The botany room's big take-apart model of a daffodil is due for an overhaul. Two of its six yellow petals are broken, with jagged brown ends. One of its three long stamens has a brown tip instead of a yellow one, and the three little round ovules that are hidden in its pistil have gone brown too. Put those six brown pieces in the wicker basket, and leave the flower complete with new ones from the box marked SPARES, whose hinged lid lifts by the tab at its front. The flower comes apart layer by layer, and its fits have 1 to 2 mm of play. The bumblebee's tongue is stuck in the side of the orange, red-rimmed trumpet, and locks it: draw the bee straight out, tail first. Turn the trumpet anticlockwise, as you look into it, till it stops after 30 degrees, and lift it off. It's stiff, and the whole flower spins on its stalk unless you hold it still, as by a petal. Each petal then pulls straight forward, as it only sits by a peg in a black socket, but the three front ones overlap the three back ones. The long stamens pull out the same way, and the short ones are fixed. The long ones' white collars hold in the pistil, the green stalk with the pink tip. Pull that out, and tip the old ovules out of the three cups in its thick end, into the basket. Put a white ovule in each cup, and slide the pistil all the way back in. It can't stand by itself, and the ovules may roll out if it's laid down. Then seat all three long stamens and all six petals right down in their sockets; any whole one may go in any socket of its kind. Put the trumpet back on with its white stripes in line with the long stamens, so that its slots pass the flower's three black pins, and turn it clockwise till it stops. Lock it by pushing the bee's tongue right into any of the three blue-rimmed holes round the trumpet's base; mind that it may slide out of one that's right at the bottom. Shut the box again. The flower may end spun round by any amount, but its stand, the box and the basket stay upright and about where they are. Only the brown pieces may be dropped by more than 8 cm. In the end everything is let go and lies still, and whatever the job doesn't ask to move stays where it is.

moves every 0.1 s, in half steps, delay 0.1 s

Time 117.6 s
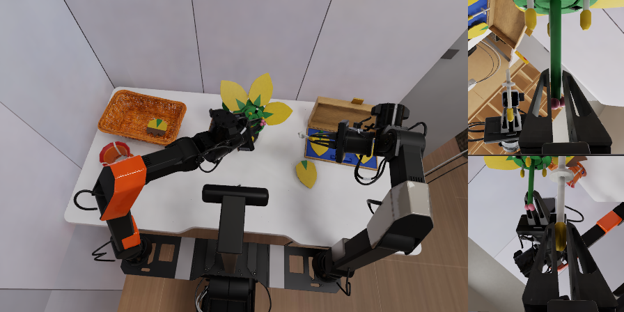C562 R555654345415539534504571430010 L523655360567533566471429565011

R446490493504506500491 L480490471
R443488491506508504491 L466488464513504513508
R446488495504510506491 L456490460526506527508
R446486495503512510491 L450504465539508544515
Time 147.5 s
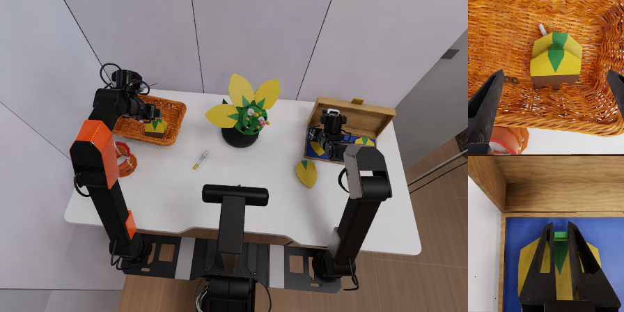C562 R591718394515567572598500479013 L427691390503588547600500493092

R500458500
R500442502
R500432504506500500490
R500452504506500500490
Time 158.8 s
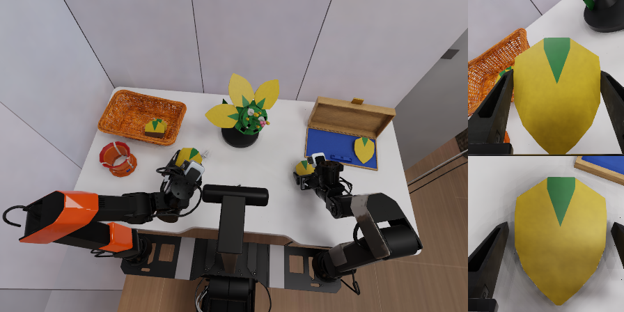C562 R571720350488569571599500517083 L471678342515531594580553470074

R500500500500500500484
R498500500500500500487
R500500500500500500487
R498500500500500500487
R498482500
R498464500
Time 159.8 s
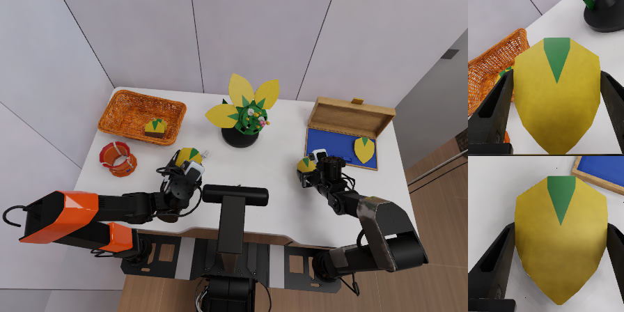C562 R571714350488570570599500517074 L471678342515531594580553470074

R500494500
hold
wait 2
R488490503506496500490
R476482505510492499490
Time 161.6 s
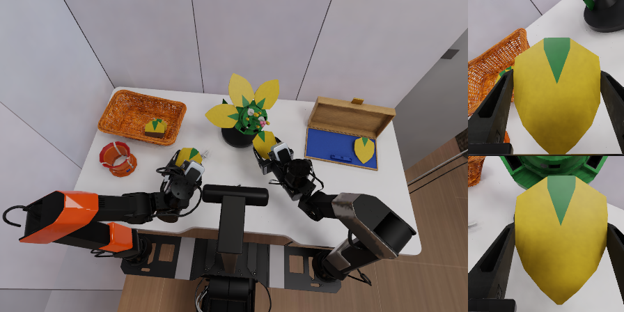C562 R528681358458517589589489544074 L471678342515531594580553470074

hold
hold
hold
R498504502
R498506504502498498490
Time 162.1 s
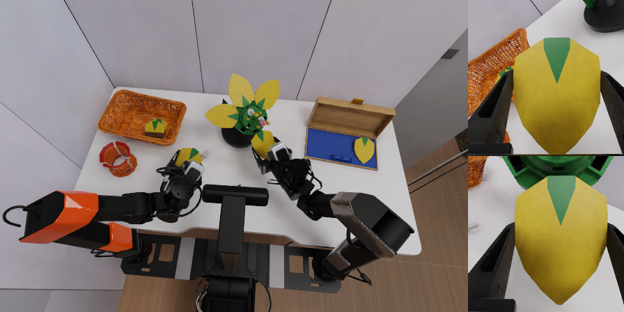C562 R526681358458516589589489544074 L471678342515531594580553470074

R496510508
R497516514
R497520516
R497522518
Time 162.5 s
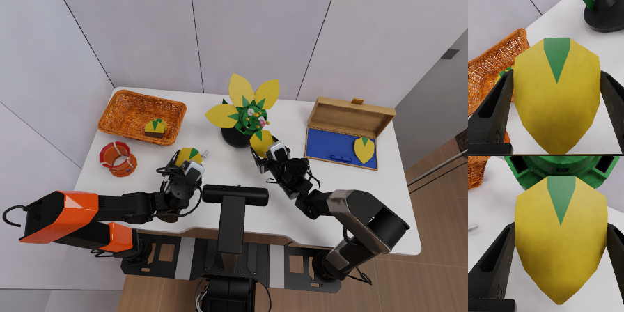C562 R525682359457515589589488545074 L471678342515531594580553470074

R499516512
R500510506
R502506502
R502506502
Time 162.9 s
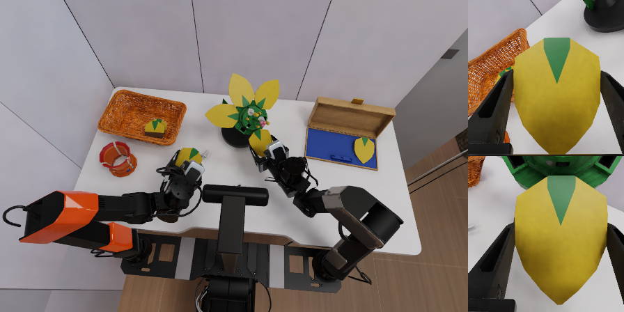C562 R525684361457515589589488545074 L471678342515531594580553470074

R502504502
R502506502
R502504502
hold
hold
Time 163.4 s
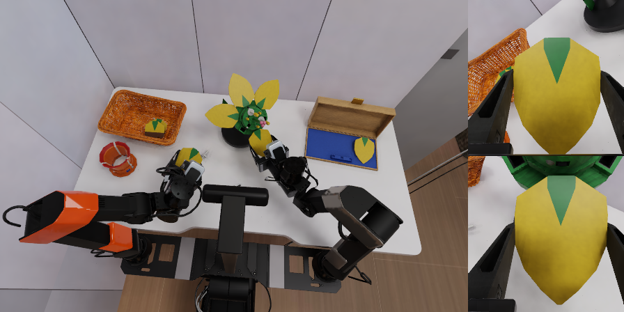C562 R525684361457516589588488545074 L471678342515531594580553470074

hold
R498508508
R495516516496502500490
R495514512 L514498505
R496508504 L529498512
R498502500500500500516 L564498526502502502490
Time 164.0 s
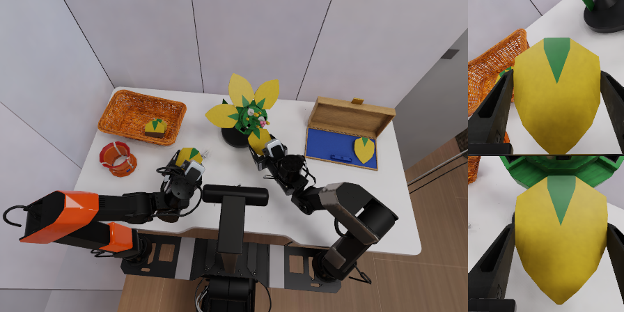C562 R524686363457517589589488545074 L471678342515531594580553470074

R498502500500500500516 L590498537504504504490
R505496486500500502511 L613502546504504504490
R512490469 L621508549504504504490
R534486464496510506500 L617512547506504502490
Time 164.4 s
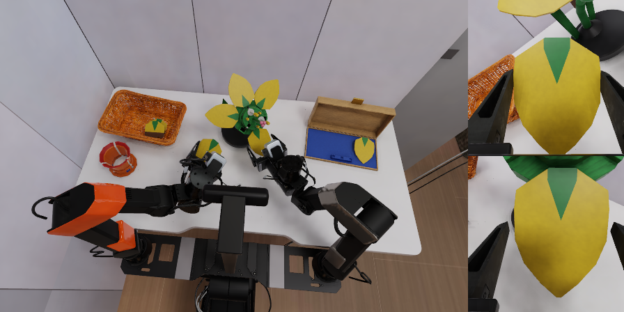C562 R525687363458518589589488545088 L485674348518527595580553470074

R550478463495518512500 L609516544506504502490
R579482473493536514500 L580516533504502502490
R599486484493550512500 L553516523502502502490
R600494494494554500500 L527514512
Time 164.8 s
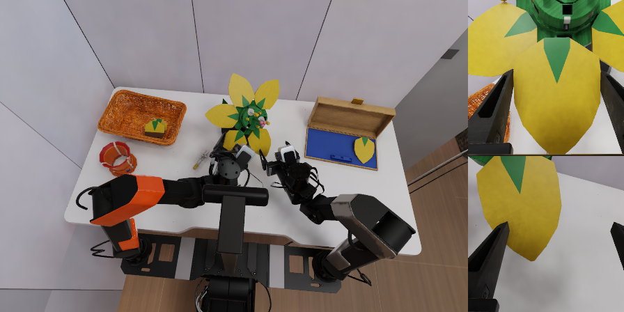C562 R538687358476522595597496525088 L506674356521522595579553470074

R596498502497554490500 L510508507
R593510513496550494500 L504504504
R595524521490546501500
R596532527482524495500
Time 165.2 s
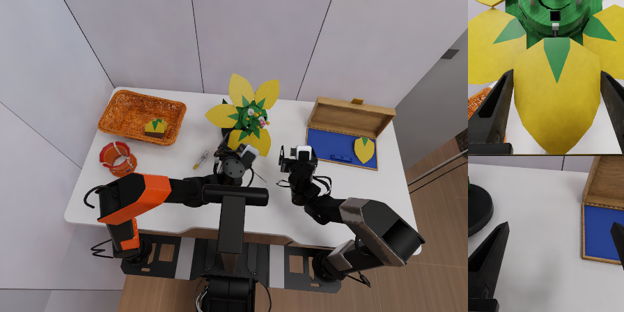C562 R558688359513527596599493489088 L508675356521522595579554470074

R592534529475500489500
R594532527473490492500
R592528525474486496500
R598528524476490499500
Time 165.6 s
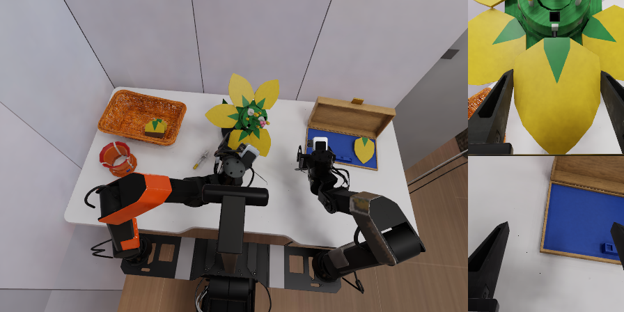C562 R575697364513544589599485493088 L508675357521522595579554470074

R606532524476496503500
R616534523477506509500
R624540523475514513500
R628538523479518515500
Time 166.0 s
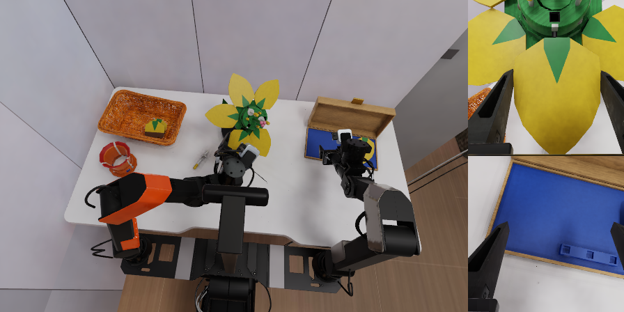C562 R596703368509558581599488498088 L508675357521522595579554470074

R627536521483520517500
R621536517487522515500
R615534517489520511500
R579526513492514506500
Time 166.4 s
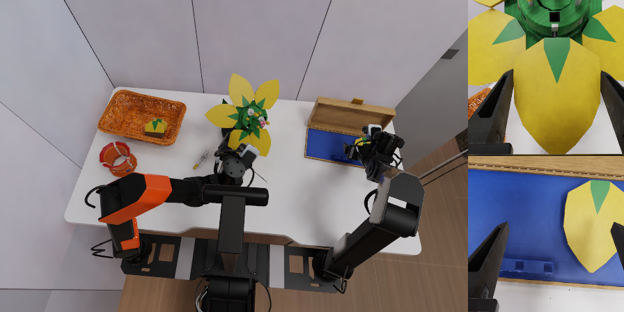C562 R617707371512566574599497487088 L508675357521522595579554470074

R553520509494510504500
R520512505
R508502504
hold
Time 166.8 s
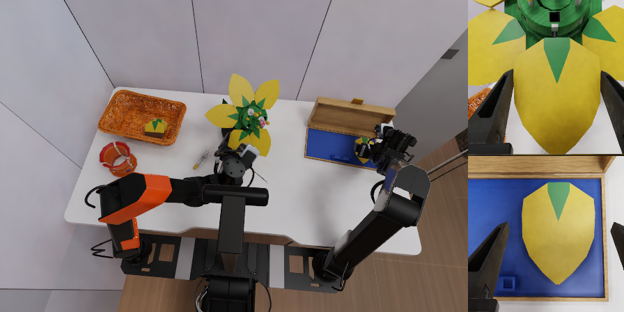C562 R629711373515570570598500479088 L508675357521522595579554470074

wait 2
R500514506 L498502502
R501530512 L498502504
R499542510 L496506506
R498546508 L496510508
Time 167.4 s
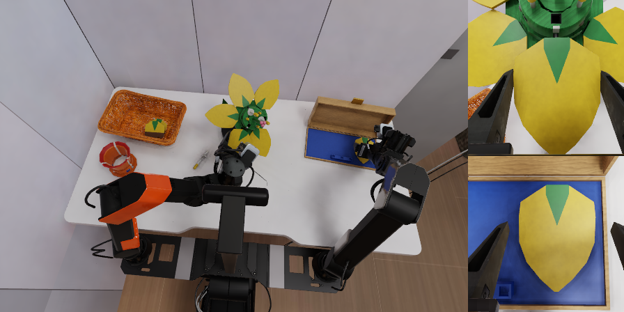C562 R630714374515569571598500480088 L508674357522522595579553470074

R496528504 L495514510
R494514502 L495518512
R494502502502498500472 L495516512
R496500502502498500472 L497516510
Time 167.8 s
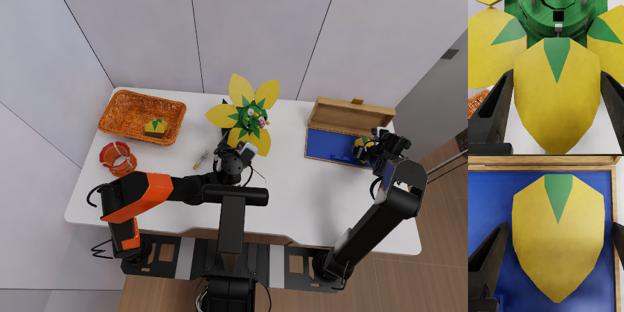C562 R630719375515570570598500480082 L508676359522521595579553470074

R496480502502500500484 L496510506
R498462502502500500487 L496508504
R498452502502500498487 L498504502
R500446504504500498487
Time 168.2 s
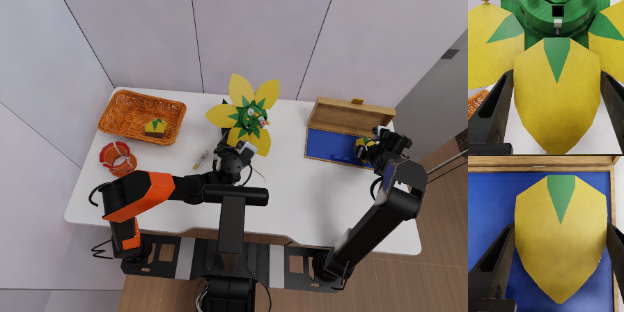C562 R630716375514571569598501479074 L507677360522522595579553470074

R498462504
R498480502
R498494500
hold
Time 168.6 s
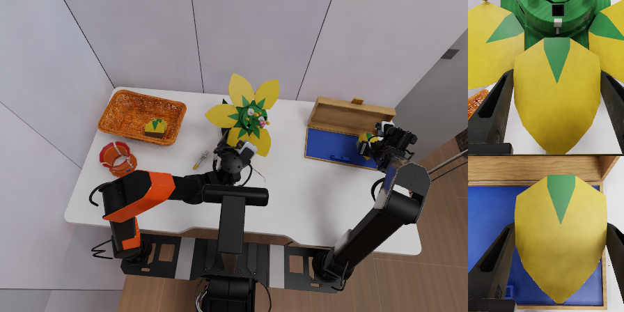C562 R630711375515570570598500479074 L507677361522522595579553470074

R498496502
R498496502
hold
R484492501502492498490 L498504504494496502490
R470488500502484496490 L498506506490492505490
R434472500502464494490 L497508510488490507490
R408460497504450492490 L499508510488490507490
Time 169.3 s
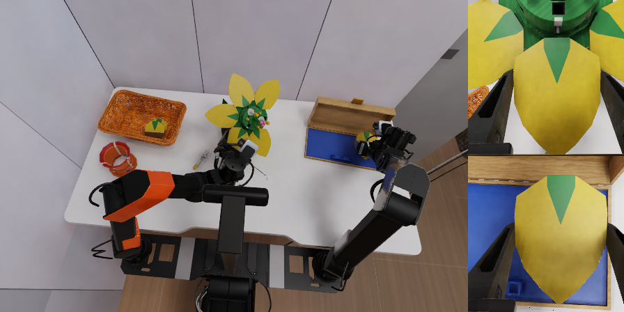C562 R625709375510569572599499488074 L507678361519526595579553470074

R388446498509442489490 L498506508492494504490
R380436499515436487490 L500504504
R374434497519434485490 L500502502500500500516
R374434495521434485490 L500500502500500500516
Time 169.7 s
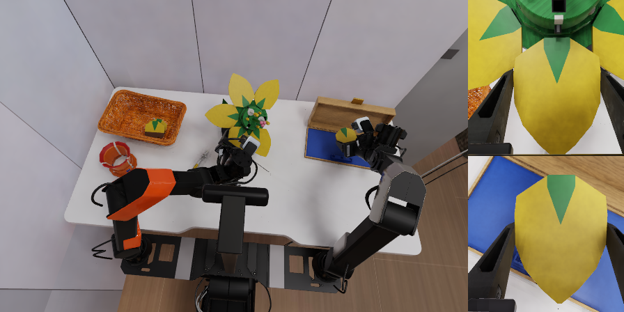C562 R603701375483565574595490530074 L507679362515530594579554470075

R374436495523434487490 L497496486500500500511
R374436495527434486490 L496490470
R374442495531434486490 L481490449498506504500
R374444495531432486490 L468488432496512506500
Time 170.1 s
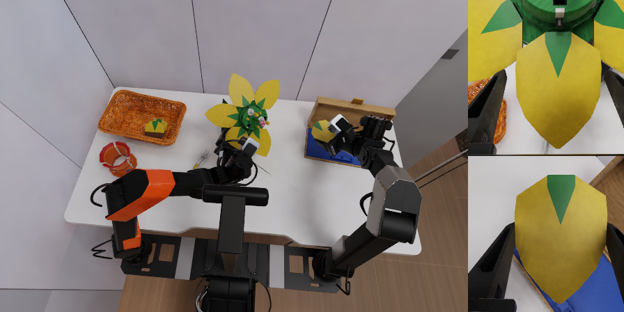C562 R577689374454556570569473567074 L506679360514531594578555471088

R375444493535434488490 L444496435496514506491
R376444495539436490490 L435502442496516506491
R385454495538442492490 L423522458494512500484
R396458498536450494490 L420532471492506492489
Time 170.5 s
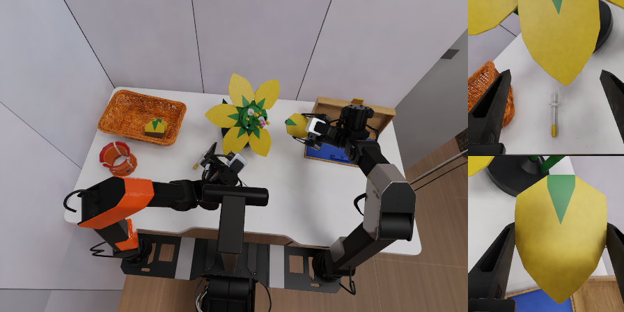C562 R552677372429544556530447580074 L496683349519536591571559462077

R428474500526466497490 L422558497479498477479
R454484503516478497490 L427576518468492464484
R480496503508490498490 L428582532462492462469
R492500502 L430584534458498462477
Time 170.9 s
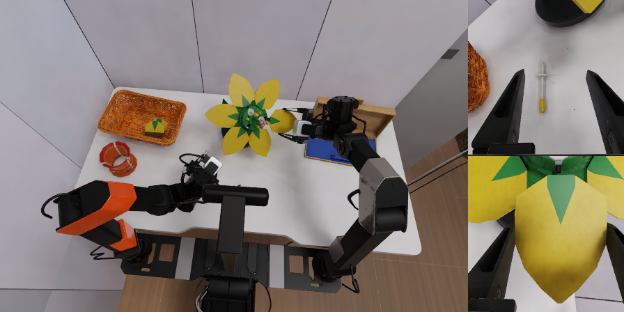C562 R539671372420537546512434574074 L483697348528549583579538452049

R498504502 L430572532460500468479
R498504502 L428564528465500476489
L445544519477500483494
L459530514485498491500
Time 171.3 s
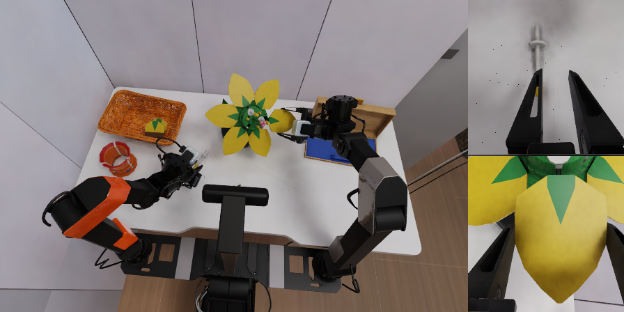C562 R539671372419538546511434574074 L472711352542562566582505443022

L480516507492500496500
L490504505
hold
hold
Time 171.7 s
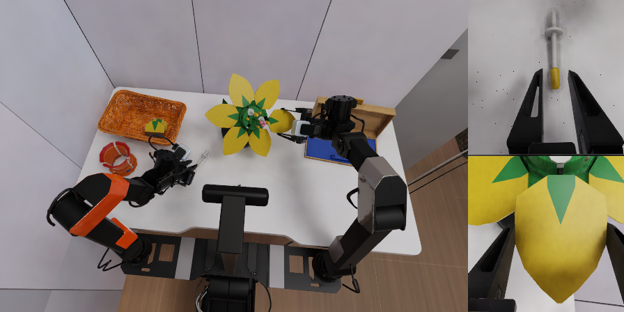C562 R539671372419538545511434574074 L469714354544564563582500443022

hold
R498504504 L504508502502500500500
R496508506 L506516504502498498500
R495514510 L508530504
R495516512 L506538504498498502500
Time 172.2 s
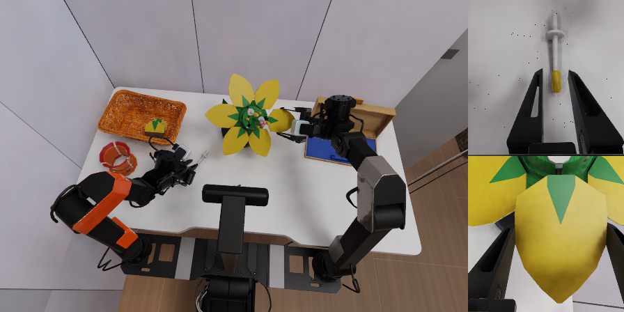C562 R538671373419537545510433573074 L469715355544562565583500444022

R495518512 L506538502
R495516512 L504534500
R498512506 L504522498
R500506504 L502512498
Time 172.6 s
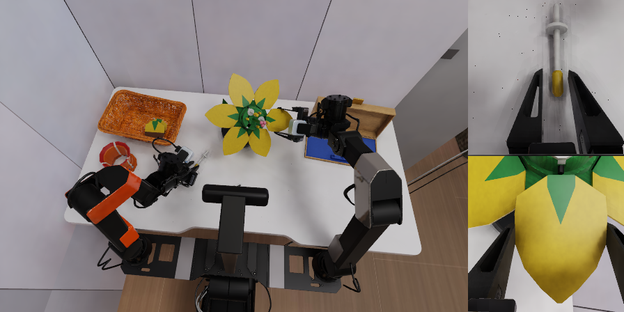C562 R537674375418537545510433573074 L470720356543563565583500445022

L502504498498500500478
L502500498500500500478
L502500500500500498491
L502500500500500498491
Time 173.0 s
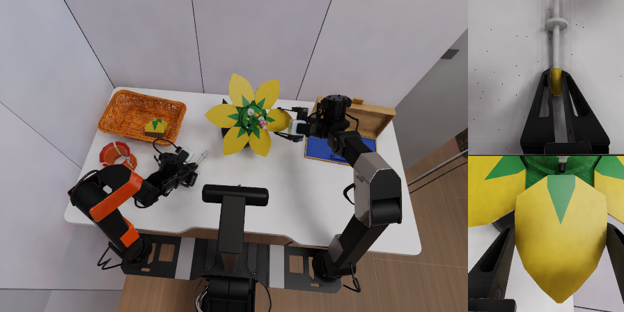C562 R537674375418537545510433573074 L470721356543563564583500445009

L502500498500500500491
L502484498
L502466498
L502454500
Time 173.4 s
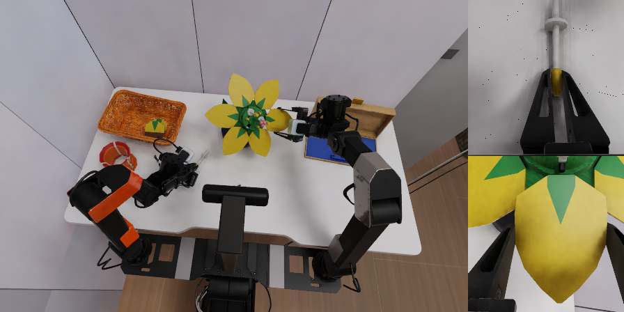C562 R537674375419537545510433574074 L470721355542565563583500445009

L504444504
L502458504
L502476504
L500490502
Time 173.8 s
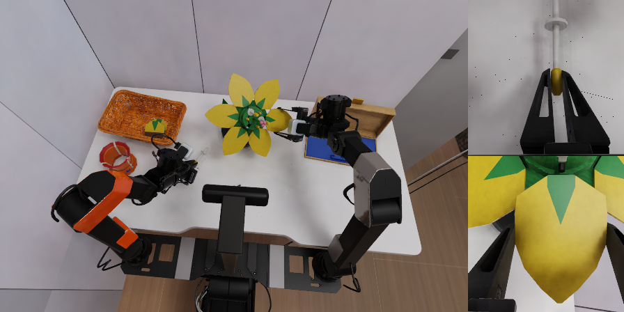C562 R537674375419537545510433574074 L470714355543564564583500444009

L500496500
L500496502
L500496502
hold
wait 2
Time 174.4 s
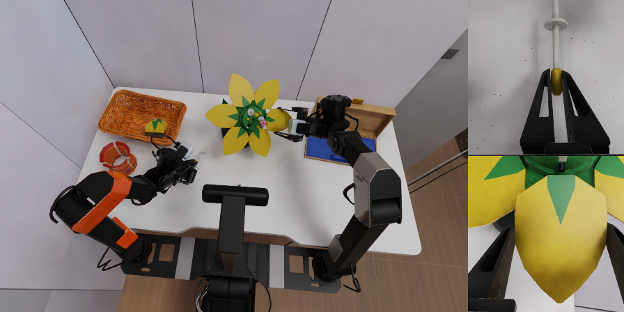C562 R537674375419537545510433574074 L470713355543564564583500444009

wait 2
R498502502498504496490 L506490500496490492491
R496502504498508492490 L510480499491478484491
R496502504499510490490 L524456501486460467491
R494502502499510488490 L536438498481444453491
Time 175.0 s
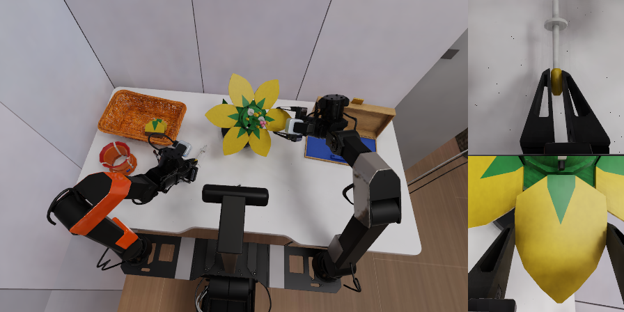C562 R536675376422541548511434574074 L471711356539564566590489457009

R496500498500506494490 L544424495483440445491
L548418493483440441491
R498498498500498500516 L548416491482440439491
R498498498500498500516 L547416489484440437491
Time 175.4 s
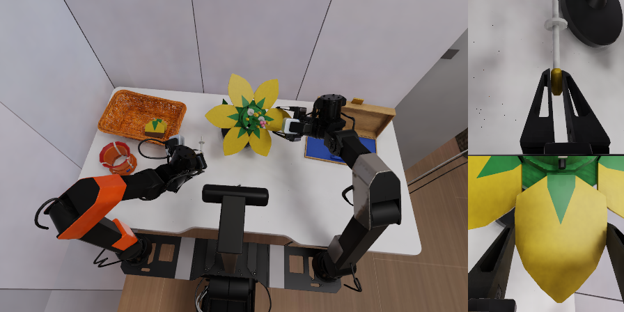C562 R536675376426544551511434574075 L477697356530560574585448507009

R512490491500498500511 L547412485484444433491
R525484483 L549410481484448431491
R553478485496512502500 L551408475480456427491
R572472490492526504500 L554408471478464423491
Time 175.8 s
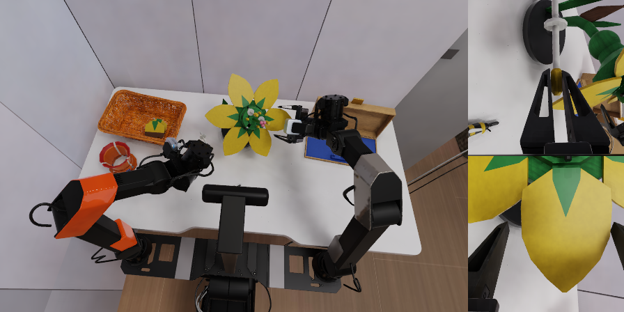C562 R538676375426545549510435575088 L483681354526555579544420541009

R584476501482540505500 L556412471484488429491
R591482511476548505500 L560416470492512432491
R602490524475556509491 L563424474496522438491
R608498532471564512491 L563424478499526444491
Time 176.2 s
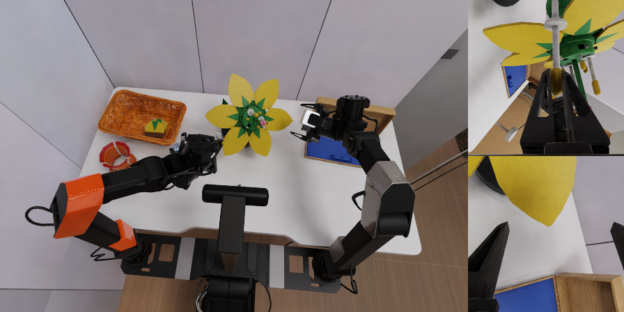C562 R553673376438550561532446578088 L495665349545548575496417556009

R608504538471568518487 L567448488492512464491
R607502542475570523491 L570468496487498485491
R611512548477572525487 L572484500486490497491
R613514552481572525491 L568504504484486505491
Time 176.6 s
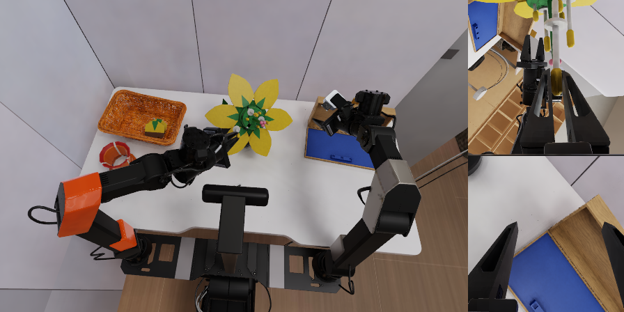C562 R578672384469558575578471555070 L508650346562535570475425561009

R615516555487572525487 L562510504486484509491
R615520557490572527491 L560512505490484509491
R605520552495566524494 L553522513492486506491
R595520547497560518500 L543532524492486506491
